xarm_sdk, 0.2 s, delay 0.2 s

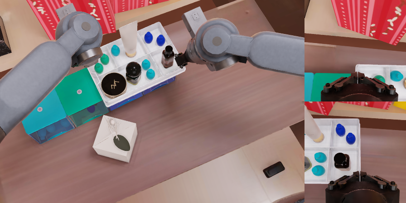R 541 -124 150, 36 7 -93, 18 -98 0, 3. L 619 147 155, 32 5 -95, 17 -99 0, 3. Camera 114 98 1044, 34 -11 -93, -29 -96 0
right.set_servo_cartesian([540.9, -123.9, 150.4, -179.9, -21.5, 10.1])
right.set_gripper_position(21)
left.set_servo_cartesian([619.5, 146.6, 155.3, 179.8, -18.8, 9.8])
left.set_gripper_position(21)

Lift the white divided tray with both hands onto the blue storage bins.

right.set_servo_cartesian([543.0, -122.4, 145.3, -179.8, -21.7, 10.0])
right.set_gripper_position(0)
left.set_servo_cartesian([619.9, 147.8, 147.3, 180.0, -18.8, 9.8])
left.set_gripper_position(0)
